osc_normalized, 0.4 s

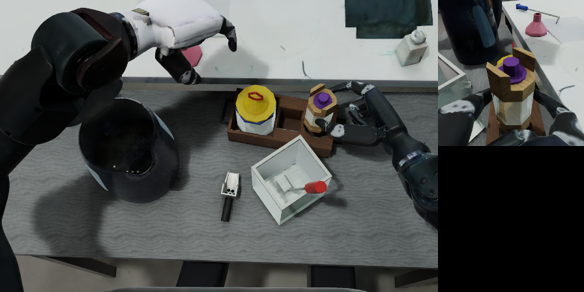R 477 -91 43, 17 93 -33, 98 -20 -4, 41, tips -1 95 168, -4 156 182, -10 98 117, -31 99 119, -48 100 120. L 480 75 191, -12 -13 -98, 71 -71 1, 58, tips -8 103 160, -6 181 166, 8 110 110, 33 113 109, 41 115 111. Camera 148 -3 849, 31 9 -95, 5 -100 -8

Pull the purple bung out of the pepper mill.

[-0.001, 0.007, -0.003, 0.002, -0.002, -0.004, 1.00, 0.000, 0.000, 0.000, 0.000, 0.000, 0.000, 0.000, 0.000, 0.000, 0.000, 0.000, 0.000, 0.000, 0.000, 0.000, -0.001, -0.008, 0.001, -0.010, -0.002, -0.001, -0.42, 0.000, 0.000, 0.000, 0.000, 0.000, 0.000, 0.000, 0.000, 0.000, 0.000, 0.000, 0.000, 0.000, 0.000, 0.000]
